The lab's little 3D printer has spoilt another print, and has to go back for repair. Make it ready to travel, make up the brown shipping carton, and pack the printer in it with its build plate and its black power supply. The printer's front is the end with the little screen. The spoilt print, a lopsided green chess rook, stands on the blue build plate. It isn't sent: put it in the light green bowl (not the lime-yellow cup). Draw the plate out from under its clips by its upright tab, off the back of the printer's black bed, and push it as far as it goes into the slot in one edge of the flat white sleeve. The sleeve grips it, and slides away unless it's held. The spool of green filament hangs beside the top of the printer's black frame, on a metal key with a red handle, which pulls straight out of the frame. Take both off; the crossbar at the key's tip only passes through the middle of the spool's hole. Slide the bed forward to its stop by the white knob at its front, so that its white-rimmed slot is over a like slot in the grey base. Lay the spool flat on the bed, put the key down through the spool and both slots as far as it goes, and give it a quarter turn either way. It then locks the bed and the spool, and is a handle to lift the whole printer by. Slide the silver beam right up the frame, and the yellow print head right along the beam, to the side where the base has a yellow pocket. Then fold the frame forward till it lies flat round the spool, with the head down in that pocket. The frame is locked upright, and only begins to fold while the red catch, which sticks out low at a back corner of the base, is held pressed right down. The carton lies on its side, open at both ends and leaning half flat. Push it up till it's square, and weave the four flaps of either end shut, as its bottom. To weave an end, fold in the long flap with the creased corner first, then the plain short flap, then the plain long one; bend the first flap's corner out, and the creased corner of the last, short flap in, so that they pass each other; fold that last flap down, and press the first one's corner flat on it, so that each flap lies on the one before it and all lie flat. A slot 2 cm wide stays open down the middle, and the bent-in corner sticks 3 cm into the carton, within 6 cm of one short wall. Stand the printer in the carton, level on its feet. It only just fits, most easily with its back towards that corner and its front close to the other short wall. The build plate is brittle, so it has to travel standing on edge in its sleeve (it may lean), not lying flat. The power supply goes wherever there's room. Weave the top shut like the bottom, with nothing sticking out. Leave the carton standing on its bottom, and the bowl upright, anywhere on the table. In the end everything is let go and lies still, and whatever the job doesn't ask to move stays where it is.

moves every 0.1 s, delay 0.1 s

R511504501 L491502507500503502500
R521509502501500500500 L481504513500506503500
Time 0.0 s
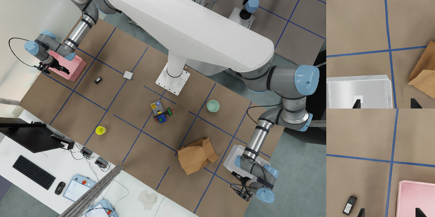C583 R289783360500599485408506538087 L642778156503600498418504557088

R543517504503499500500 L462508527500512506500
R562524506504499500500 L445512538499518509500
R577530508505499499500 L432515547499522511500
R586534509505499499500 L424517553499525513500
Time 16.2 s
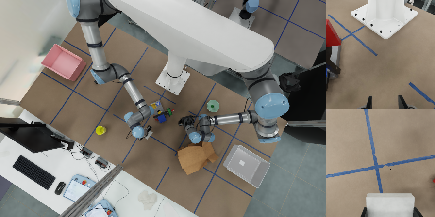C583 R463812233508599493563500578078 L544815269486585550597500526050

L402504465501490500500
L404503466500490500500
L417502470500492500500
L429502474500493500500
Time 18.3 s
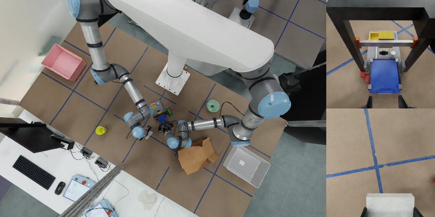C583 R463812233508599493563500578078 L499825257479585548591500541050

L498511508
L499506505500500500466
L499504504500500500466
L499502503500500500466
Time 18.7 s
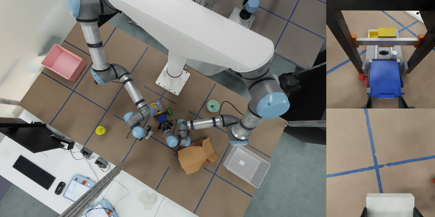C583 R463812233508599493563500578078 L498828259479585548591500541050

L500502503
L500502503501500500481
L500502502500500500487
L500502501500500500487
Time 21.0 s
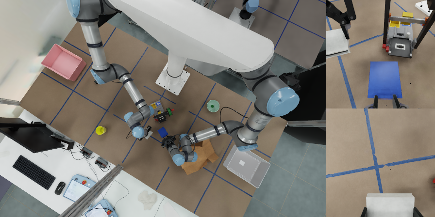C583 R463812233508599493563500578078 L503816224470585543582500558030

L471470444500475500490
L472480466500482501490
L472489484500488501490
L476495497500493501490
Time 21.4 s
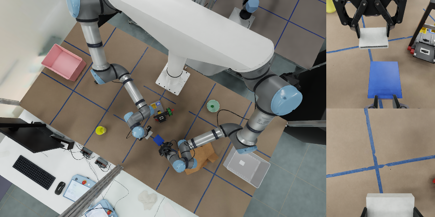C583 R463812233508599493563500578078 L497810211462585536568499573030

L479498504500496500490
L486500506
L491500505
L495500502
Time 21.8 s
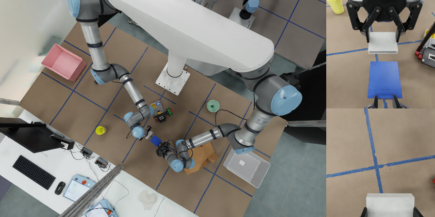C583 R463812233508599493563500578078 L491808210459585534564500577030

L498499501
hold
hold
hold
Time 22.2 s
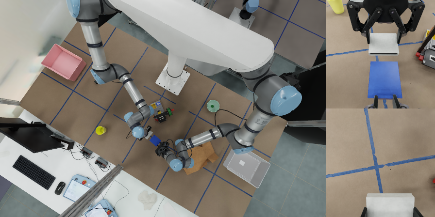C583 R463812233508599493563500578078 L490809211460585534563499578030

hold
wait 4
L497503502502499503490
L492504506504498506490
L488505509504498505490
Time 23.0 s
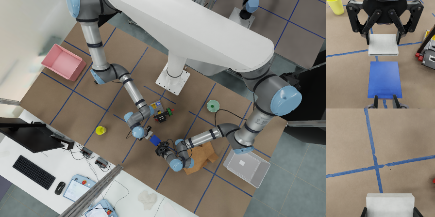C583 R463812233508599493563500578078 L490808211459585534563500577030

L485504513503499505490
L483503515502500503490
L482502516
L477501519
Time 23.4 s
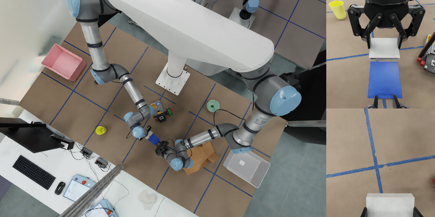C583 R463812233508599493563500578078 L487809213455582536562501578030

L473501523
L470501525
L469500527
L471500525
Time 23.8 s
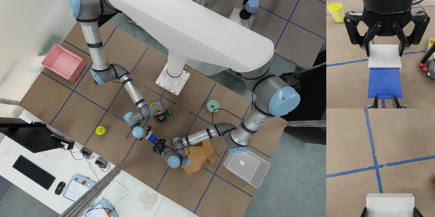C583 R463812233508599493563500578078 L482809217454582536563501578030

L475500522
L479500518
L483500515
L487500511
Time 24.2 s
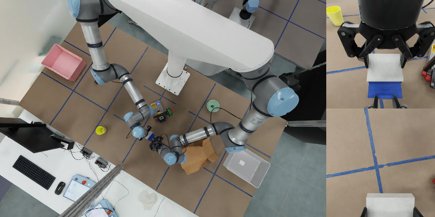C583 R463812233508599493563501578078 L476809222454582536563501578030

L491500508
L494500505
L496500504
L497500503
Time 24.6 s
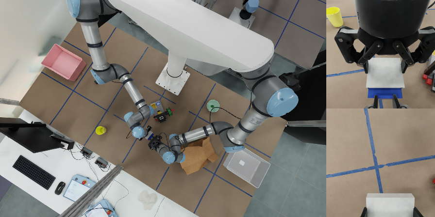C583 R463812233508599493563501578078 L473809224454581536563501578030

L497500503
L498500502
L498500502
L499500502
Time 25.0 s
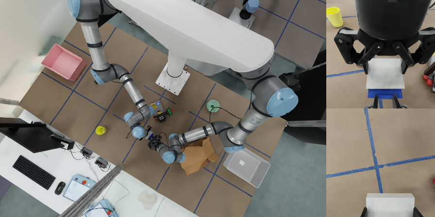C583 R463812233508599493563500578078 L473809224454582536562501578030

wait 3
R501500500500500500514
R501499500500500500509
R501499500500500500509
R501500500500500499509
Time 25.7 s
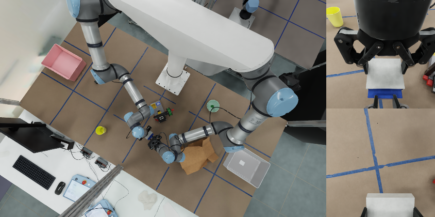C583 R463812233508599493563500577081 L473809224455582536562501578030

hold
hold
R499490500 L508502494
R497480502 L516504488
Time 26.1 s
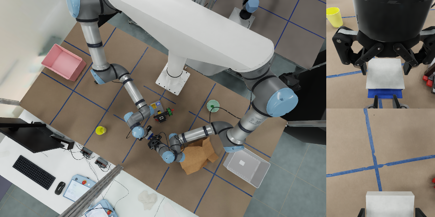C583 R463812233508599493563500578087 L473809225454581536562501578030

R495474509499502500500 L528506490
R492472516498503499500 L539508493
R489474535495506497500 L555510506
R486476551493509495500 L568511519500499499490
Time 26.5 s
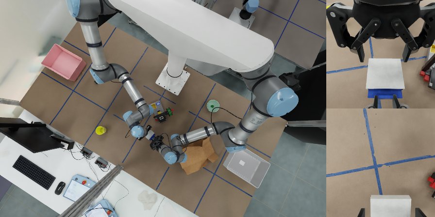C583 R463807234509599493564500577087 L477810223454581536563500578030

R486480559492510494500 L580512528
R489483563491511493500 L587514536499499498490
R497486570489512492486 L591514539
R502486574488514491486 L593514541
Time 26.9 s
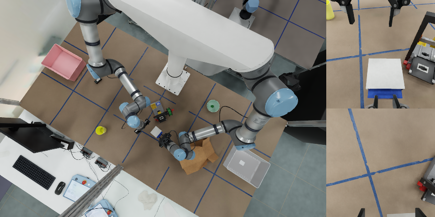C583 R460802245512598486569502572087 L493813228455582536562500578030

R514489579485516489471 L594514542
R523490583484518488472 L594514542499500498490
R534494577484518488474 L594513542
R541496570484517488475 L594513542
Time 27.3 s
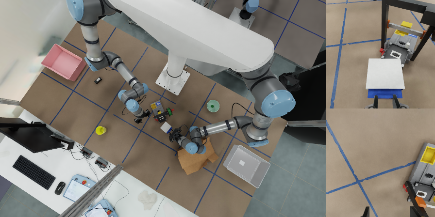C583 R462799265518594472579503562066 L518817240456582535562500578030

R549500559485516489489 L595513542
R555504551486516489490 L595513542
R554506541488514490500 L595513542499500499490
R551507533490512492500 L594513542
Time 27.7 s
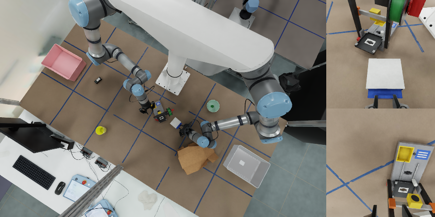C583 R473799280522588457587503550047 L540820250456583535562500578030

R541506525492509494500 L594512541499500498490
R531505518494507495500 L594512541
R520503512496504497500 L590512539
R512502507498503498500 L585512537
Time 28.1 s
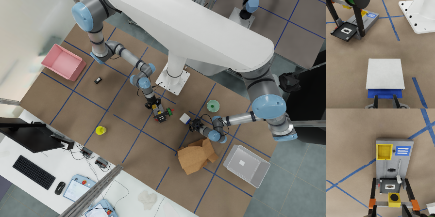C583 R483800286523583449591501542047 L562823261457584534563500578030

R506501504 L569514530499500499490
R503501503 L555517523
R502501502 L537522515
L524527508
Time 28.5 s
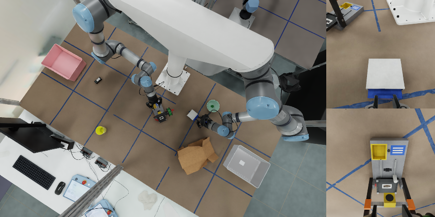C583 R485800288523582448591500540047 L579827269458584534563500578030

L514527504
L508525501
L504518500
L502511499
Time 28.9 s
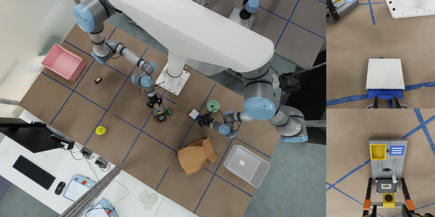C583 R486800288523582448592500540047 L584832271458584534563500578030

L502506499500499500519
L501503499500499500519
L501502499500499500519
L501502499500500500519
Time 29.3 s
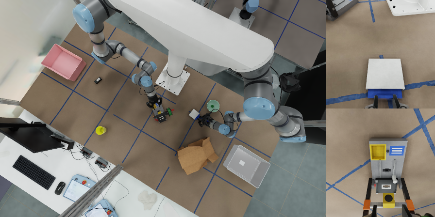C583 R486801288523582448592500540047 L584834271458584534562500578030

L501502500500500499511
hold
hold
hold
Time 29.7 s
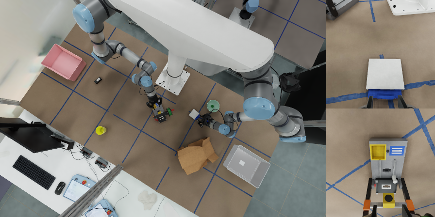C583 R486801288523582448592500540047 L584835271458584534562500578049

hold
hold
hold
hold
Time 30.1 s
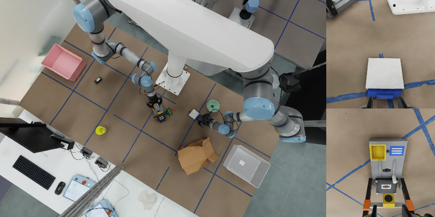C583 R486801288523582448591500540047 L584835271459585534562499578049

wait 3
R502506495
R505512491
R509521485
R512527481
R512528480
R512527481
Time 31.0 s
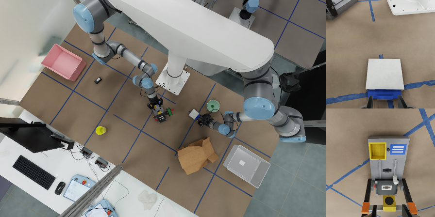C583 R487804286523582448592500540047 L584835271459585534562499578049

R510522484
R508518487
R505512492
R503507495
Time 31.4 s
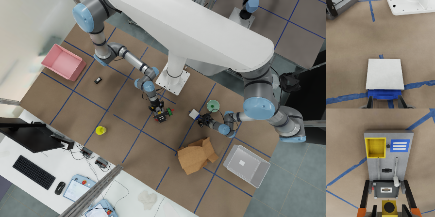C583 R489810281523582448592500540047 L584835271458585534562500578049

R502503497500500500472
R502502499500500500472
R501501499500500500472
hold
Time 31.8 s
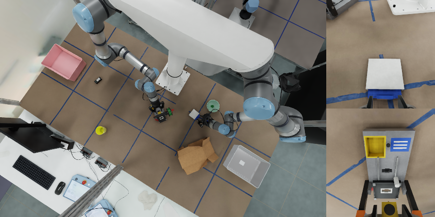C583 R490811280523582448592500540039 L584835271459585534562499578049

R501501500500500500488
R501500500500500500491
R501490500500500500491
R500480500500500500491
R500469500
